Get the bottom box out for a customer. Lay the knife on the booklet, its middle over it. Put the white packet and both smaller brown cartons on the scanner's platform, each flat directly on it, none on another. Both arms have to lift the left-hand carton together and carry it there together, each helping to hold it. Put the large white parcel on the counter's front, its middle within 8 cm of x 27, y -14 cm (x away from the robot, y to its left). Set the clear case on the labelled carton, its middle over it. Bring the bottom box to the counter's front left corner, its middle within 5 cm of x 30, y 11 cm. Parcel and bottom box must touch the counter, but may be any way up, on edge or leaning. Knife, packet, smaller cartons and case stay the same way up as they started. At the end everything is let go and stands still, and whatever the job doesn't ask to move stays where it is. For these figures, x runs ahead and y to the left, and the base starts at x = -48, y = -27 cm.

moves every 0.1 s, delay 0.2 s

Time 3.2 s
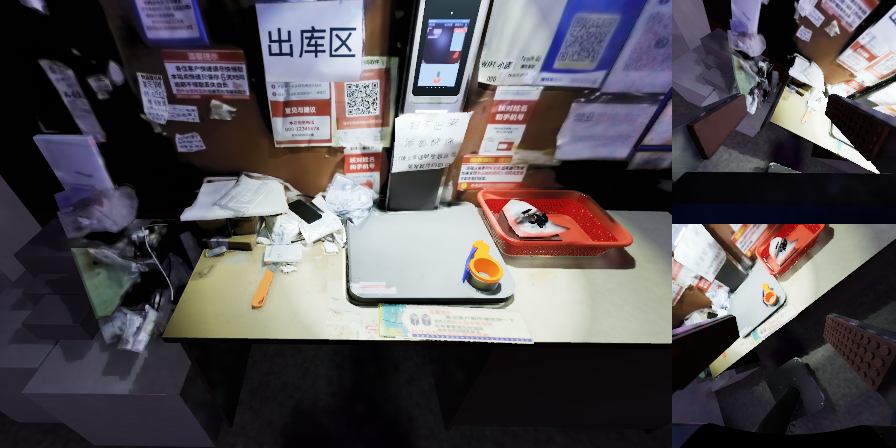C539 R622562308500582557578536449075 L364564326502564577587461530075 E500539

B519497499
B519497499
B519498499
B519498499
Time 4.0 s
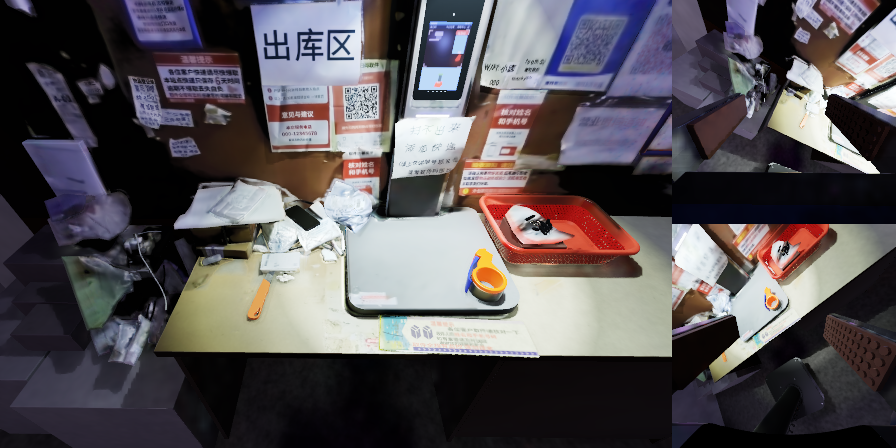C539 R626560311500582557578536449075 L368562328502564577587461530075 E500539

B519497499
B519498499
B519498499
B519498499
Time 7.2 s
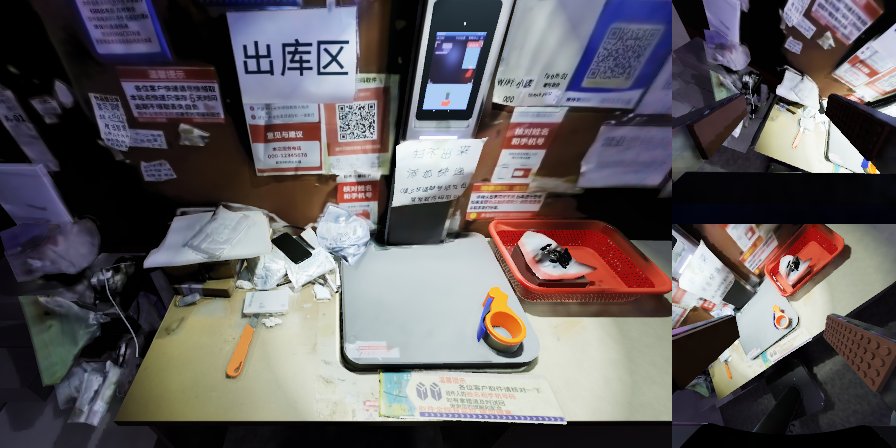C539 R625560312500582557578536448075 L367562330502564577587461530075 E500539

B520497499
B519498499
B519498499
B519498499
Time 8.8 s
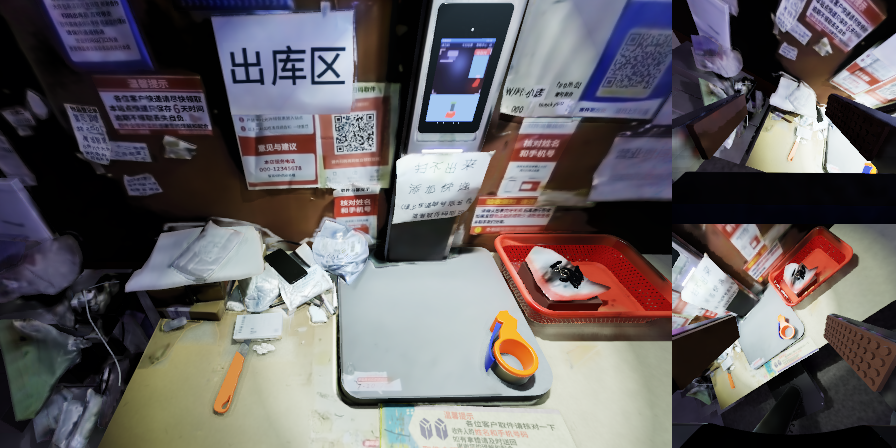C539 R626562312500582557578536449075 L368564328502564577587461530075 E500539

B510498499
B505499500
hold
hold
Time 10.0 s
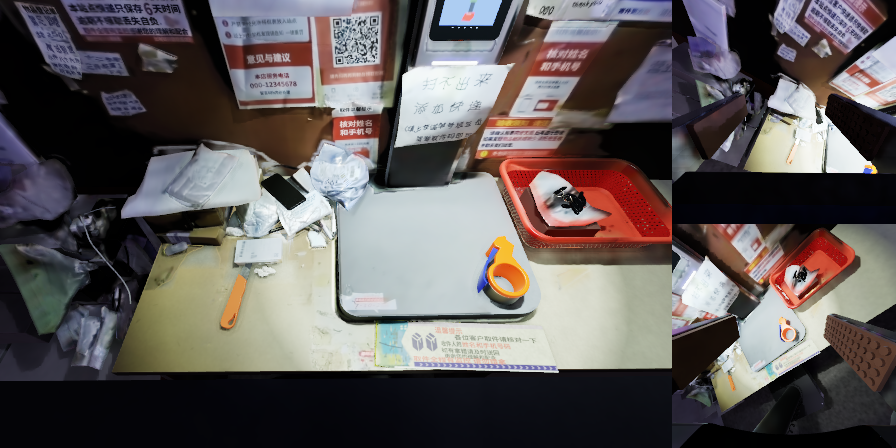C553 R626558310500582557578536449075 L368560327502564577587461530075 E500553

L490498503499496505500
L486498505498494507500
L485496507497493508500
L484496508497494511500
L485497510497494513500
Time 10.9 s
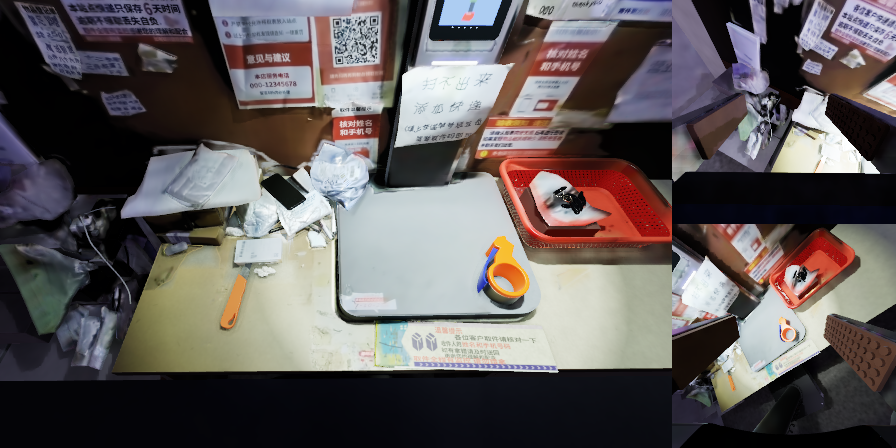C553 R626558310500582557578536449075 L359557335474565571588486545075 E500553

L511519522493504514500
L518528522492506513500
L523538520490507511500
L527547516489510510500
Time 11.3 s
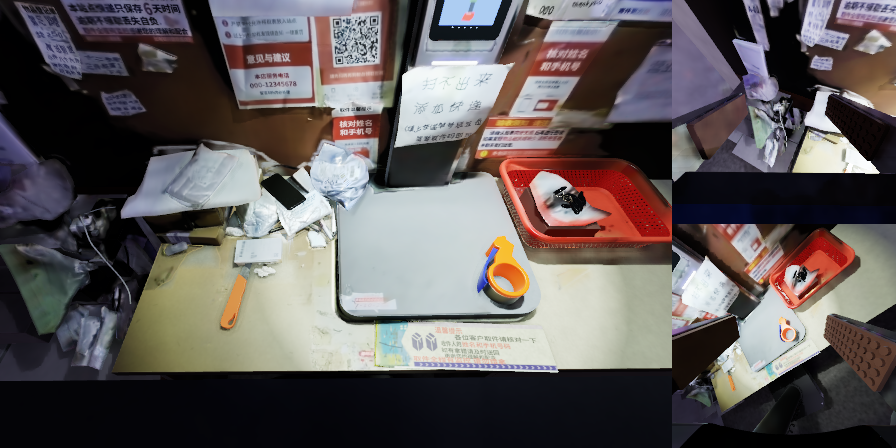C553 R626558310500582557578536449075 L362564344463565567590508543075 E500553

L530555509489510507500
L532560502488510504500
L532561495488510503500
L530560489488509501500
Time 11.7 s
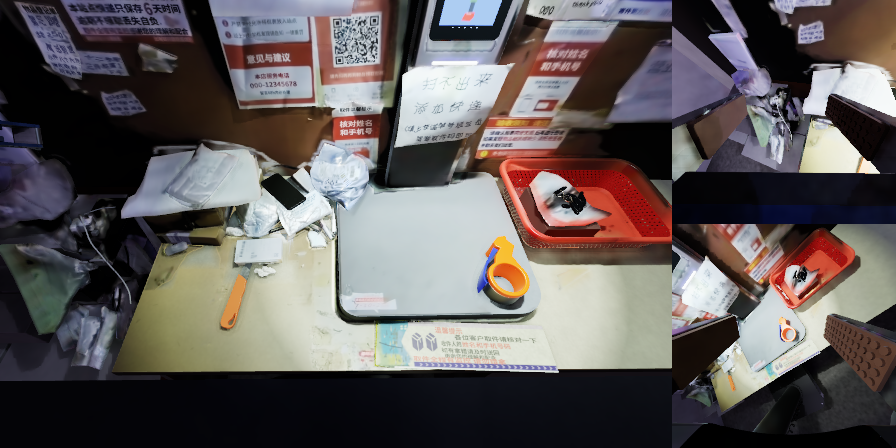C553 R626558310500582557578536449075 L375584351464570561593524527075 E500553

L528555484488508499500
L524548482490507499500
L520539483492505499500
L514529485493503499500
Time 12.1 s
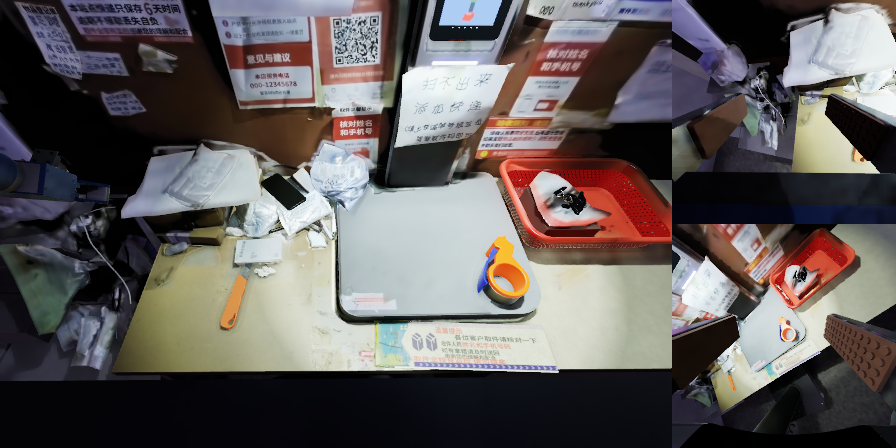C553 R626558310500582557578536449075 L388609346472580553596527511075 E500553

L508517491496503499500
L502506497
hold
hold
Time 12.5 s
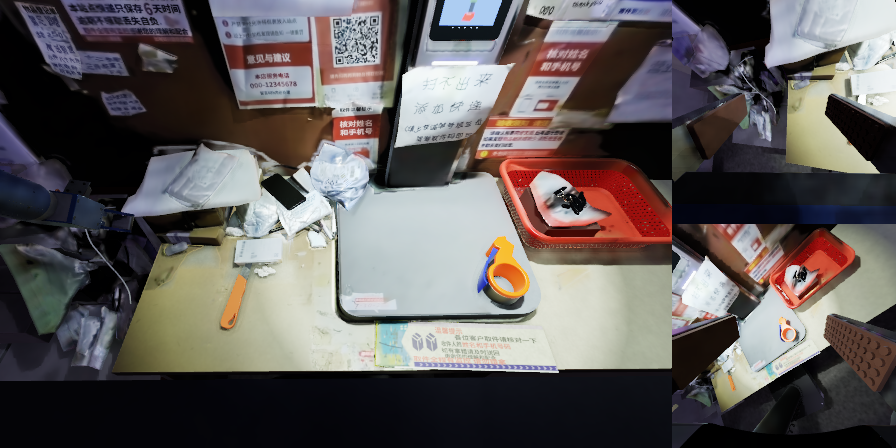C553 R626558310500582557578536449075 L393619341476585548597525504075 E500553

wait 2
L501504506500499499500
L505517521500498496500
L507536537500496493500
L505556545500495491500
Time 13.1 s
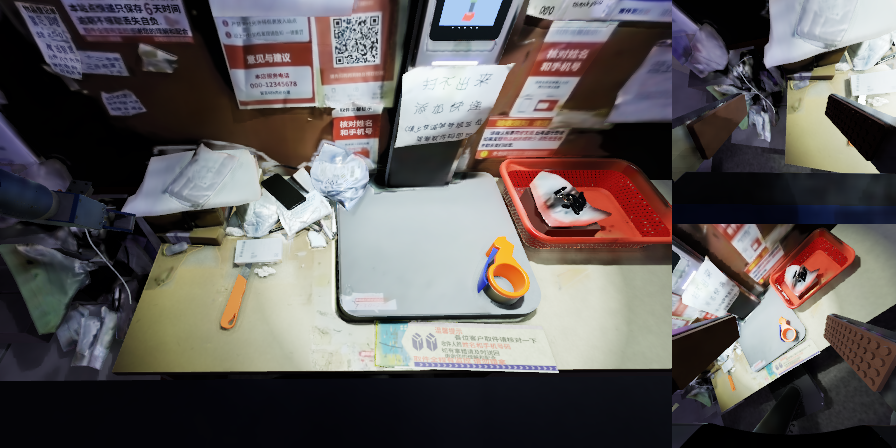C553 R626558310500582557578536449075 L394621343477585548597524505075 E500553

L501573544500496490500
L495586536499496490500
L490591523498496492500
L487587508497497494500
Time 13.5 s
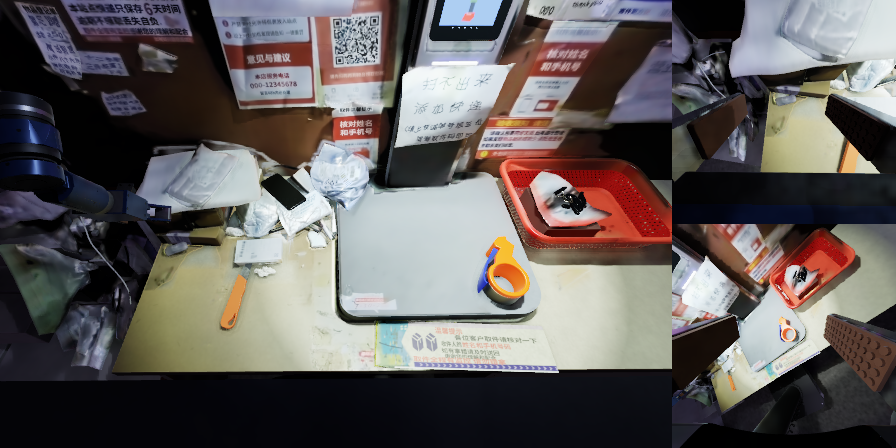C553 R626558310500582557578536449075 L396647363487587548599508511075 E500553

L489570497497499495500
L492543494498500497500
L496517496
L499503498
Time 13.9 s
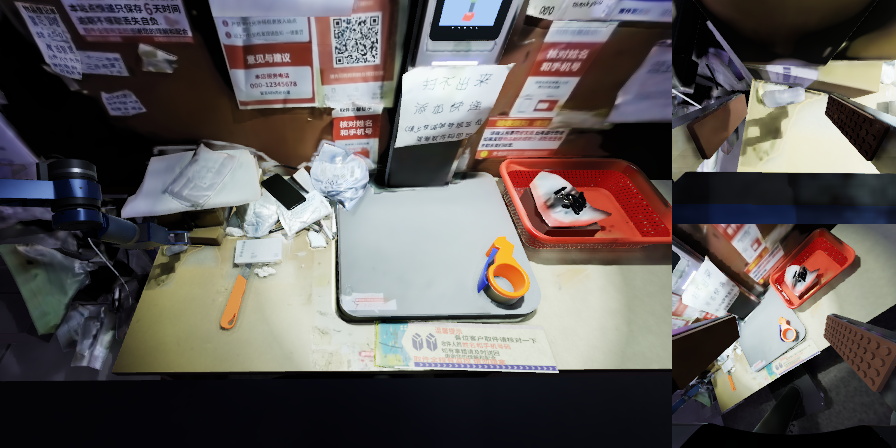C553 R626558310500582557578536449075 L391679367494589545599499515075 E500553

hold
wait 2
L500504503
L499506505
L499506504500499500500
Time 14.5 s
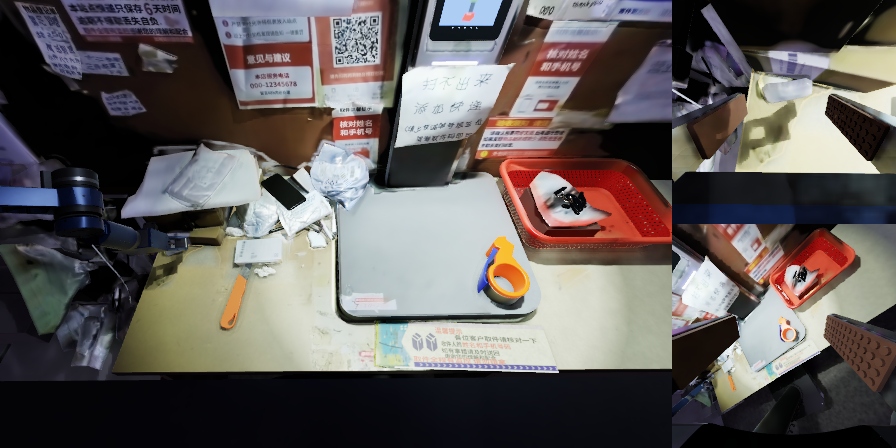C553 R626558310500582557578536449075 L391681367494589544599499515075 E500553

L499505503
L500504502
L500504502
L500504502500499500500
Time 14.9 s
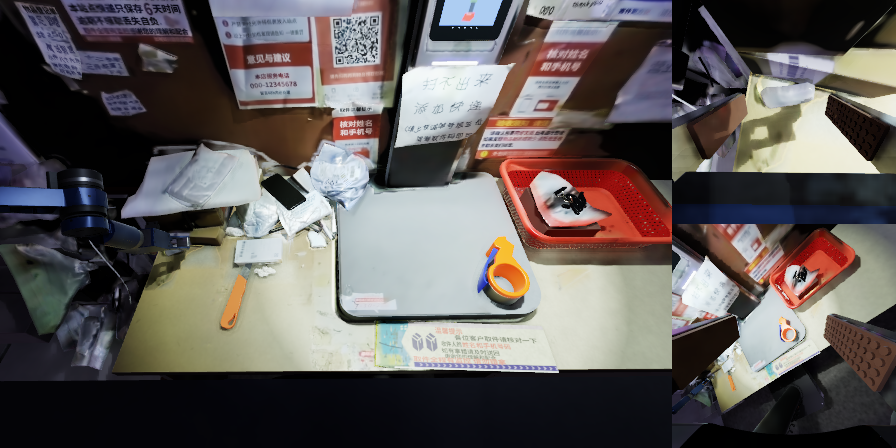C553 R626558310500582557578536449075 L390684369494589545599499516075 E500553

L500504502
L500504502
L499503502
L499502501
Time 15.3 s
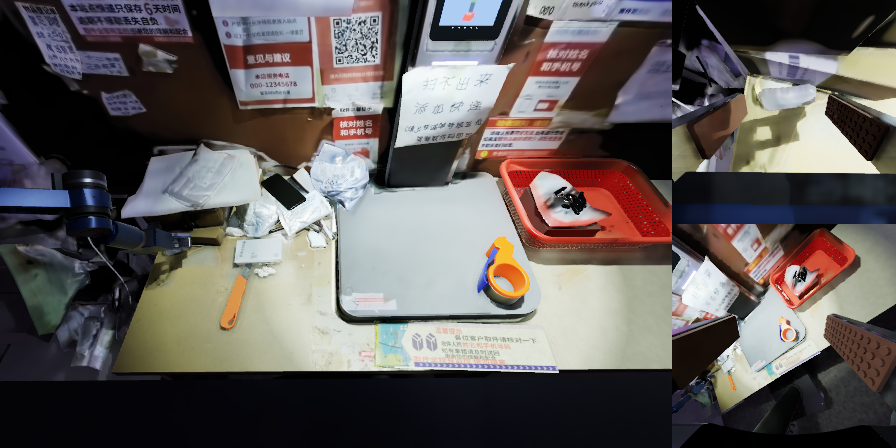C553 R626558310500582557578536449075 L390685370494589545599499517075 E500553

L500502501
L500503501
L500503501
L500502501
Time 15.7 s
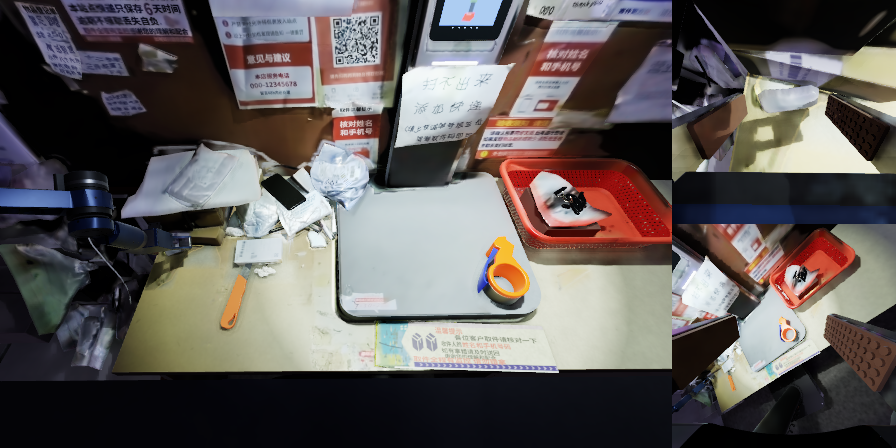C553 R626558310500582557578536449075 L390686370494589545599499517075 E500553

L500502501
L500502501
hold
L500502501
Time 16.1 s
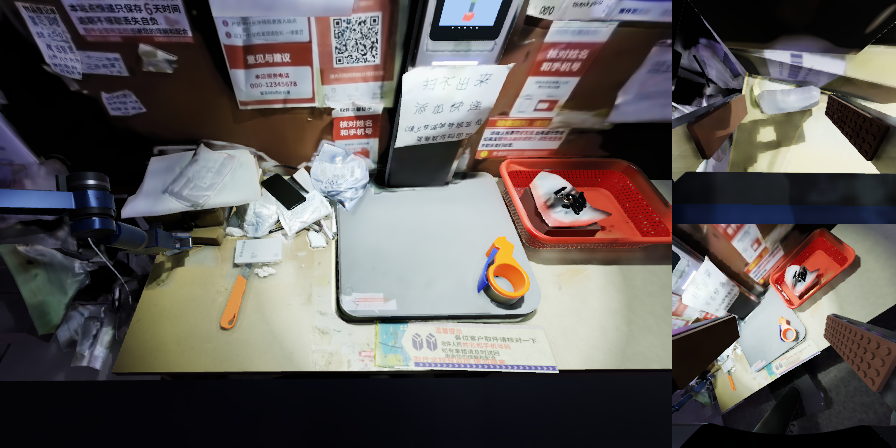C553 R626558310500582557578536449075 L390687371494589545599499517075 E500553

L500502501
L500502501
L500502501
L500502501
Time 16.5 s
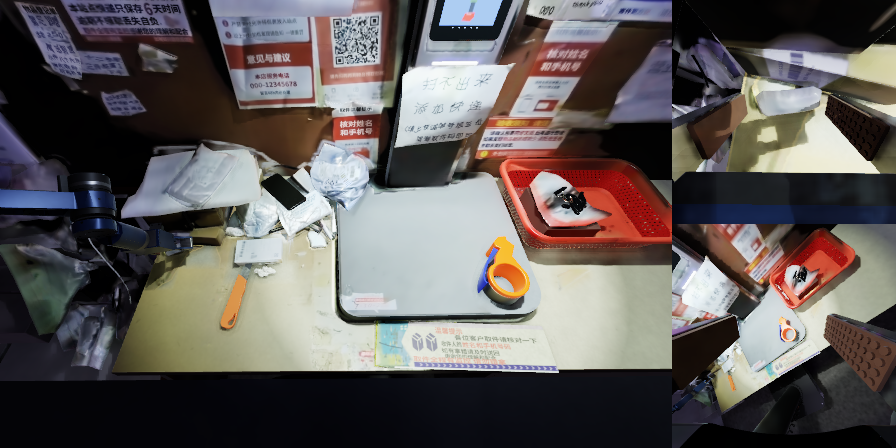C553 R626558310500582557578536449075 L390688371494589545599499517075 E500553

L500502501
L500502501
hold
hold
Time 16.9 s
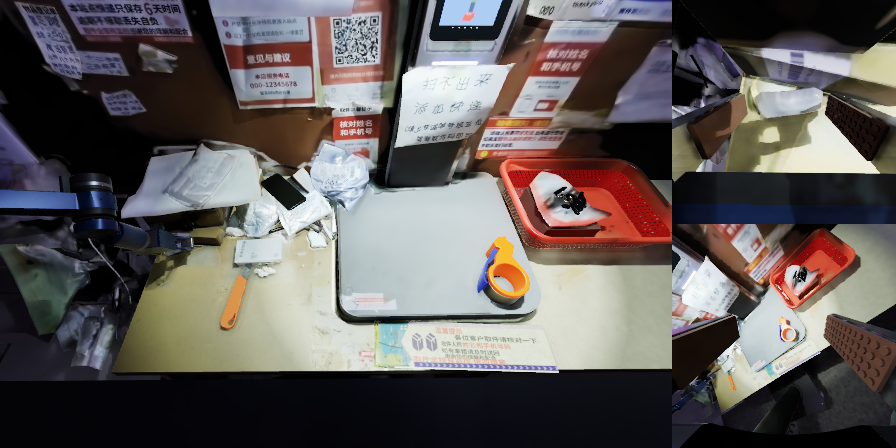C553 R626558310500582557578536449075 L390689372494589545599499517075 E500553

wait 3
L500500500500500500495
L500500500500500500495
L500500500500500500492
L500500500500500500492
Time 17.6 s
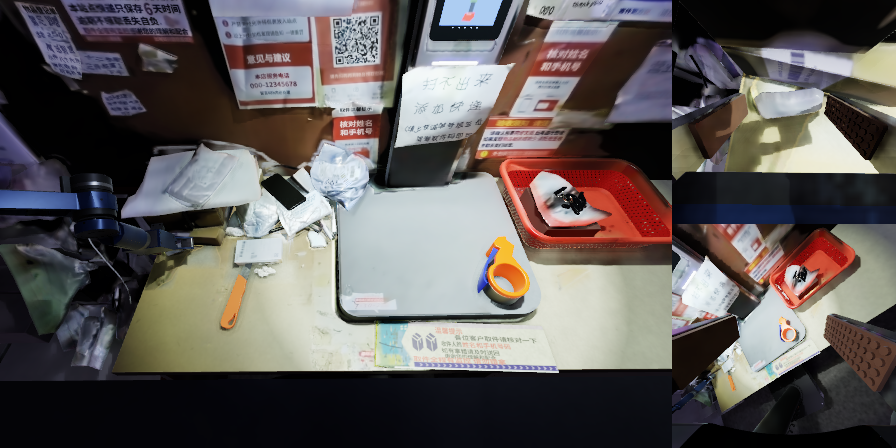C553 R626558310500582557578536449075 L390689372494589545599499517073 E500553

L500500500500500500492
L500500500500500500492
L500500500500500500492
L500500500500500500495
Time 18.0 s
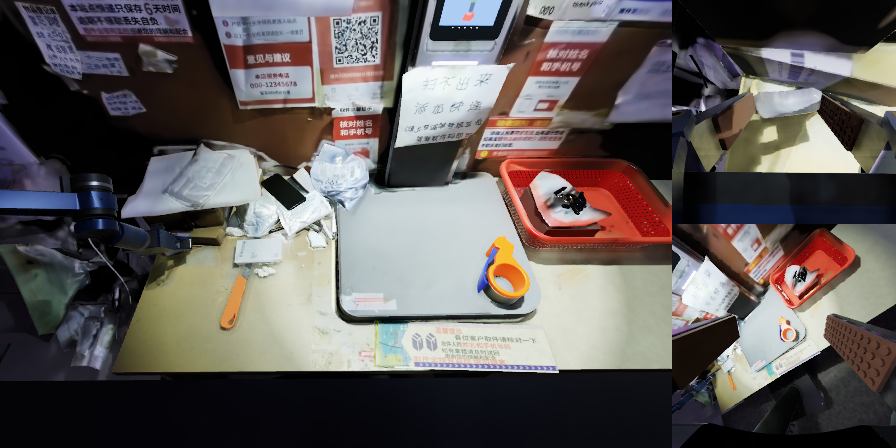C553 R626558310500582557578536449075 L390689372494589545599499517063 E500553

L500500500500500500495
L500500500500500500506
hold
hold
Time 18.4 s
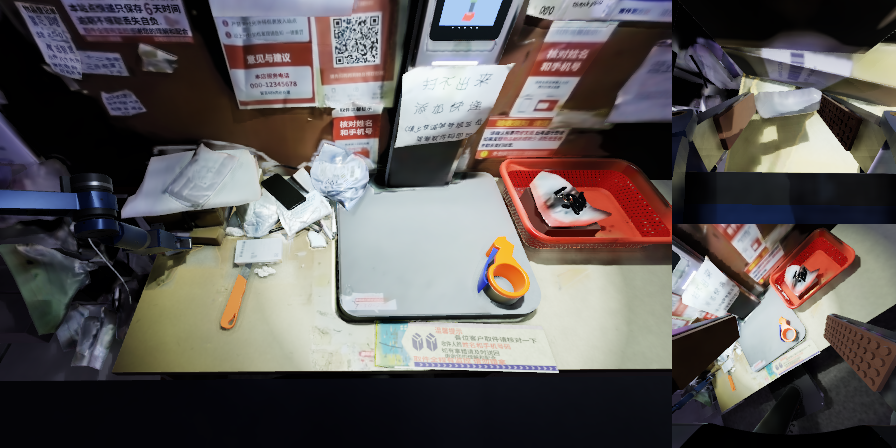C553 R626558310500582557578536449075 L390689372494589545599499517063 E500553

hold
L500494498
L500489497
L499487498
L499491499
L500491499
L500488498
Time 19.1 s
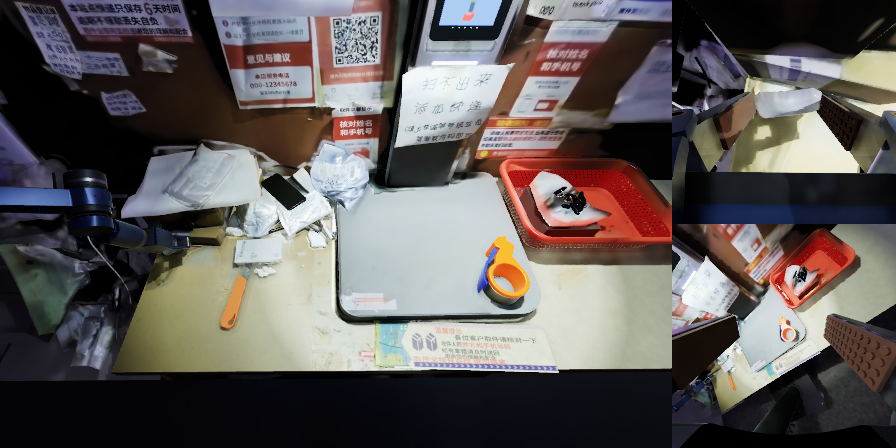C553 R626558310500582557578536449075 L390686371494589545599498517063 E500553

L500486498
L500491499
L500491499
L499488497
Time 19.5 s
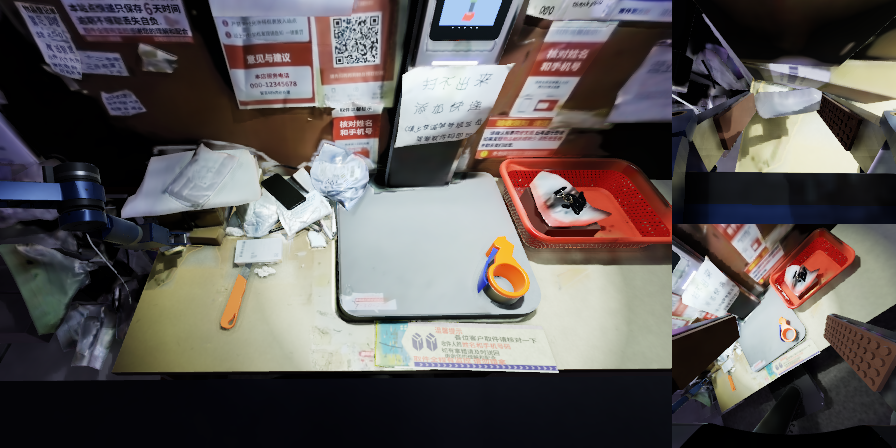C553 R626558310500582557578536449075 L390681370494589545599499517063 E500553

L499487497
L500491499
L500497500
hold
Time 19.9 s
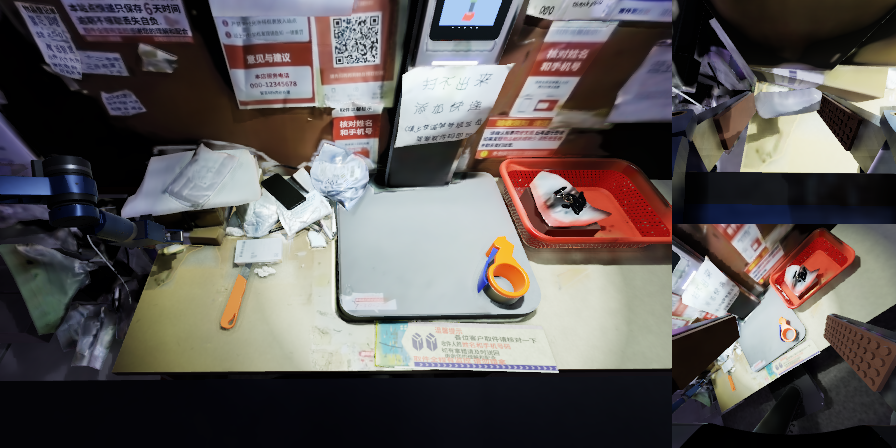C553 R626558310500582557578536449075 L390676369494589545599499517063 E500553

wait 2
L518501501
L558503500499502500500
L588501497500505500500
L573497496501505499500
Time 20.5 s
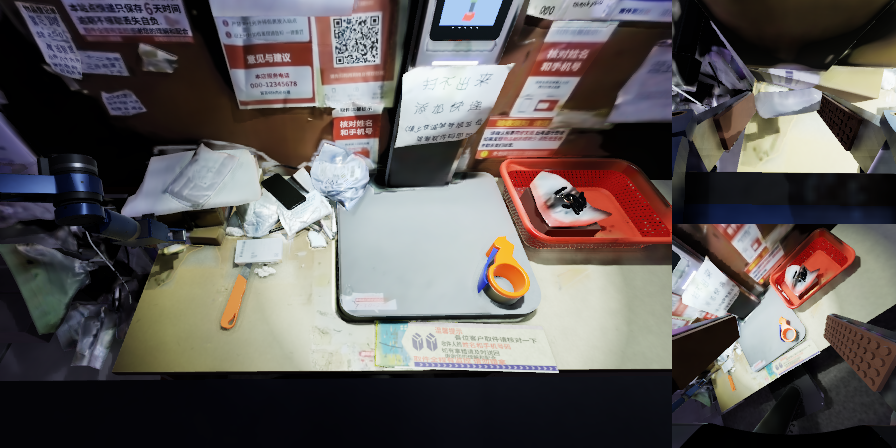C553 R626558310500582557578536449075 L396676369493590544598499517063 E500553

L534498497
L507500500
hold
hold
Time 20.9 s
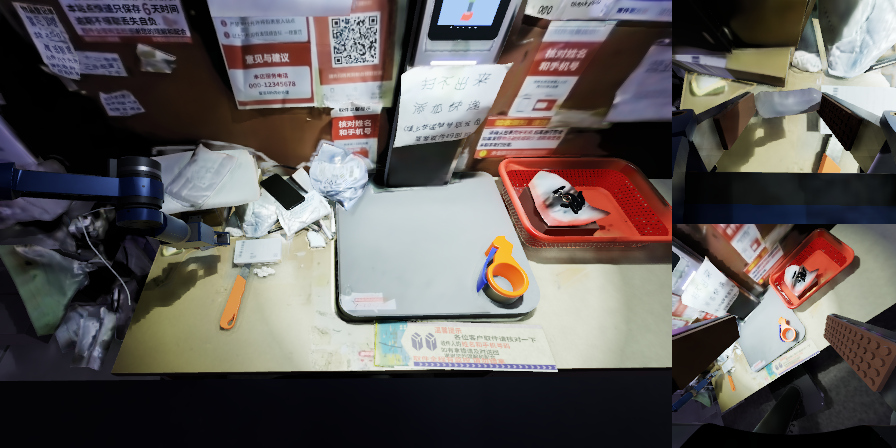C553 R626558310500582557578536449075 L420676367497589545599498511063 E500553

hold
L508500501
L529501503500501500500
L553502503500503500500
L565502500500504500500
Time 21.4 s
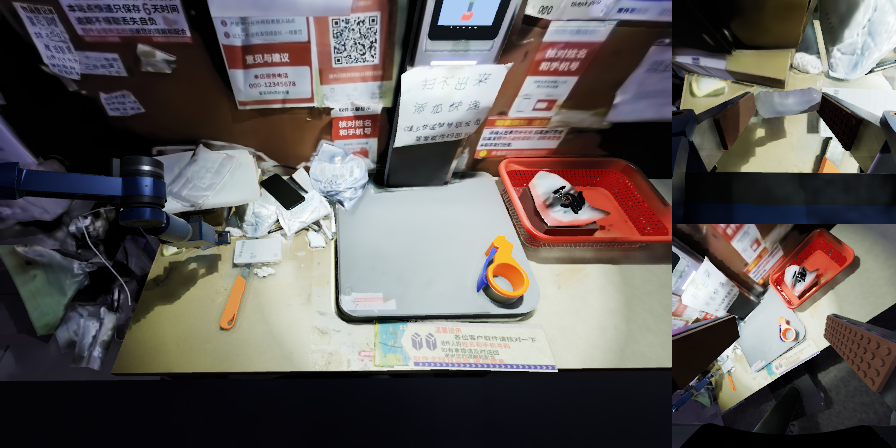C553 R626558310500582557578536449075 L420676368496589545599499512063 E500553

L562500496500504500500
L543499495
L518500497
L504500499
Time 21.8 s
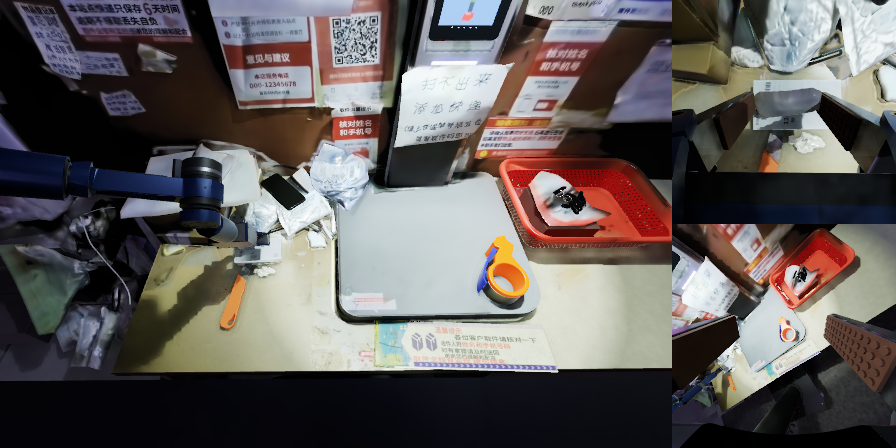C553 R626558310500582557578536449075 L446677368498589545600499507063 E500553

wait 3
L499502500
L499504500
L500505499
L501504499
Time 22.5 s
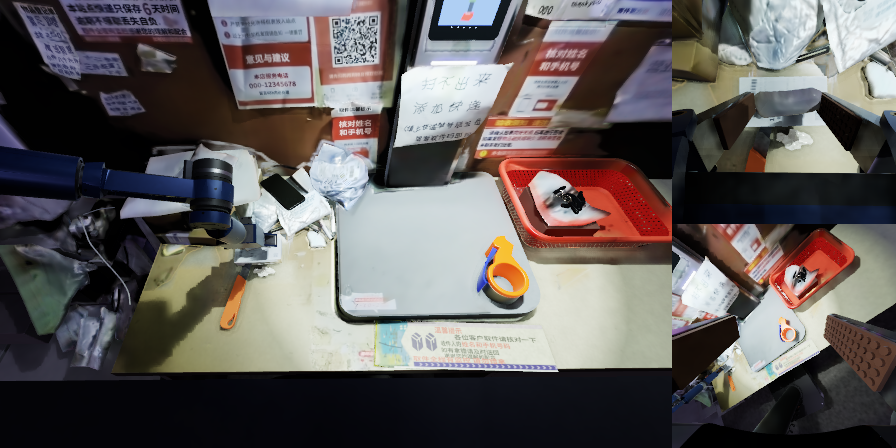C553 R626558310500582557578536449075 L448677367498589545600499507063 E500553

L500504499
L500504500
L500502500
L500502499
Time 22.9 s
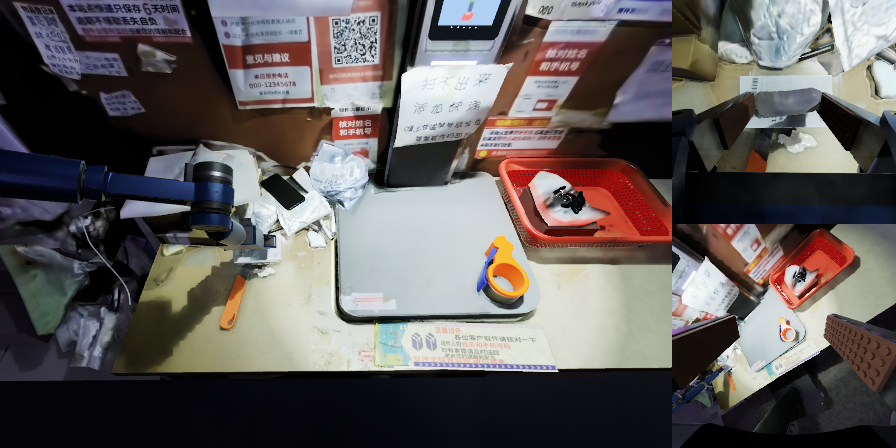C553 R626558310500582557578536449075 L448679368498589545600499507063 E500553

L500503499
L500502500
L500502500
L501503499
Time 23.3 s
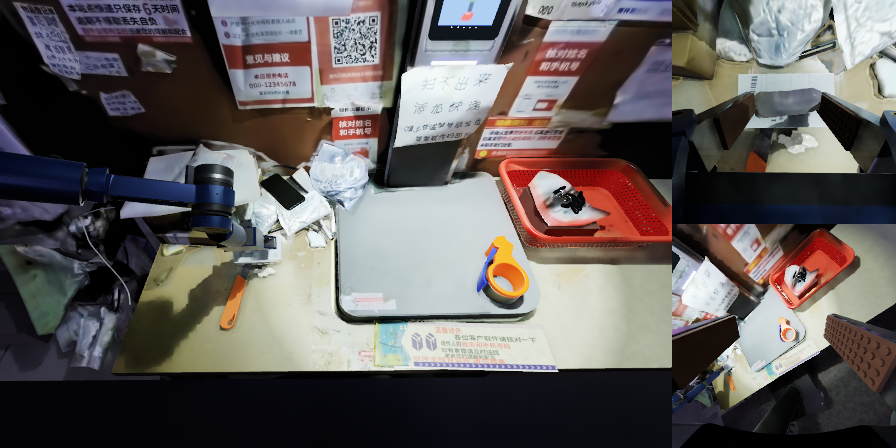C553 R626558310500582557578536449075 L448680367498589545600499507063 E500553

L501502499
L500502500
L500503500
L500503499
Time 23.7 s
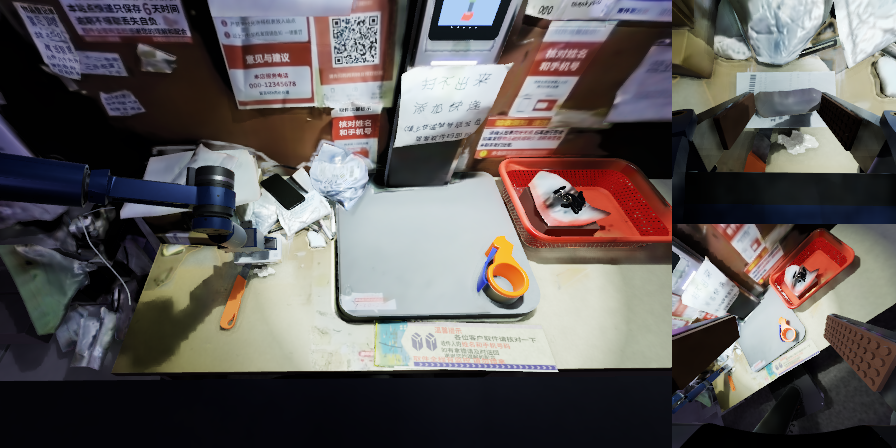C553 R626558310500582557578536449075 L448680367498589545600499507063 E500553

L500502500
L500502500
hold
hold
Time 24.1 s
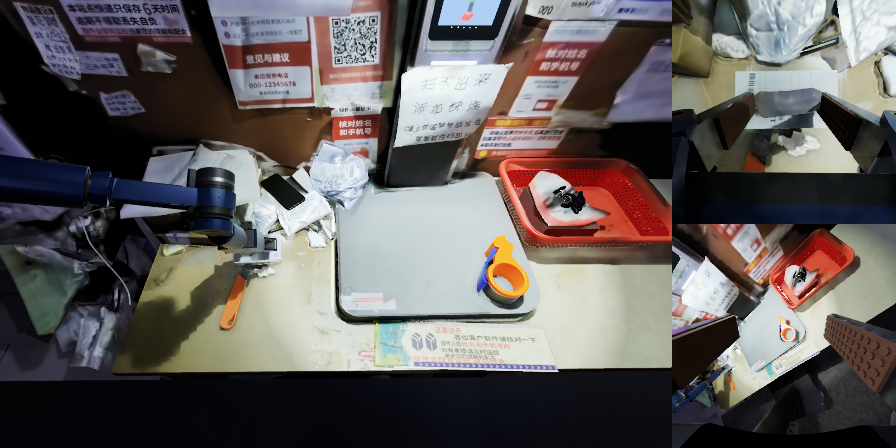C553 R626558310500582557578536449075 L448681367498589545600499507063 E500553

hold
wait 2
L500500500500500500514
L500500500500500500513
L500500500500500500511
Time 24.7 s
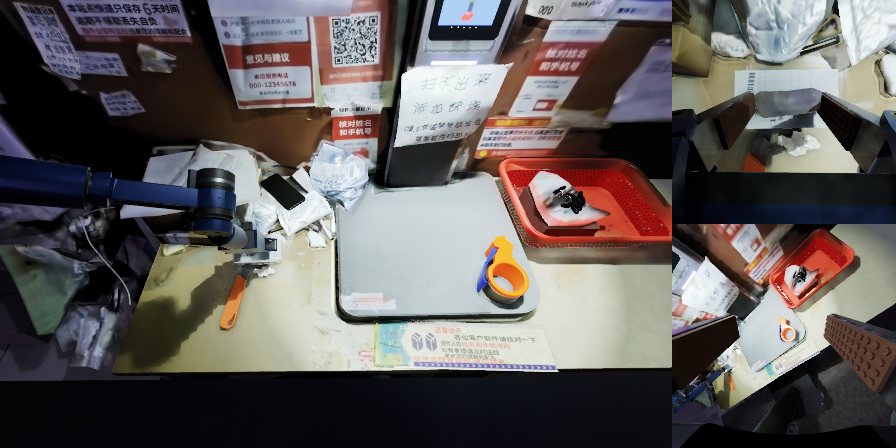C553 R626558310500582557578536449075 L448682367498589545600499507063 E500553

hold
hold
hold
hold
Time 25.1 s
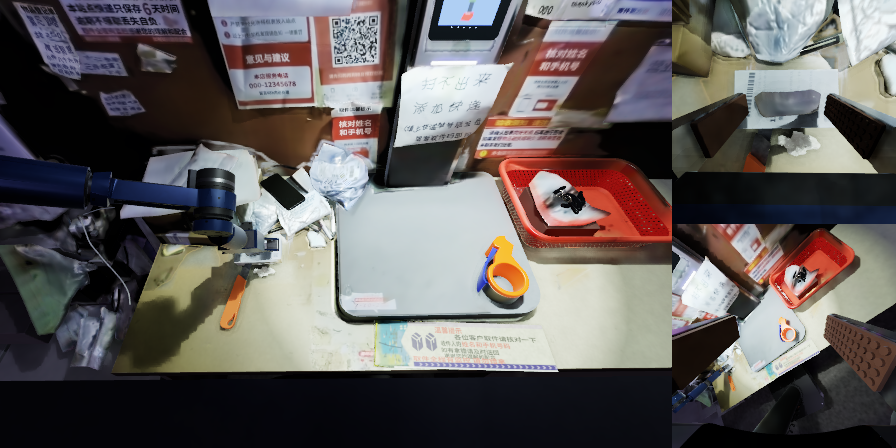C553 R626558310500582557578536449075 L448682367498589545600499507074 E500553

L500495497
L500490494
L501488494
L501488495
L501488494
L500488494
